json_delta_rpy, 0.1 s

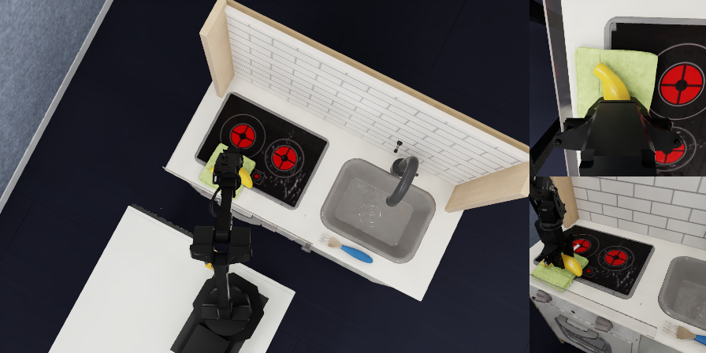R 285 157 39, 0 0 -100, 100 8 0, 31. Camera 147 0 1445, 11 6 -99, 50 -86 1

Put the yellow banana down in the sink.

{"arm": {"position": {"x": 1.2, "y": -16.3, "z": 12.5}, "rotation": {"roll": -0.1, "pitch": 0.3, "yaw": -0.2}, "grip": 0.10}}
